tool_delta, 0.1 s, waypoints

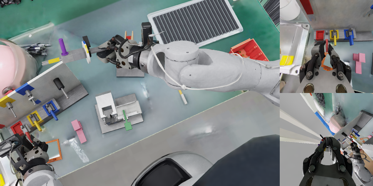R -109 619 293, -84 39 37, 8 78 -62, 7. L -363 798 48, -49 56 67, 82 3 57, 7. Camera 891, 0 97 25, 100 0 0

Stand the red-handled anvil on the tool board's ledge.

R500499500500500500493 L499468533501497497493
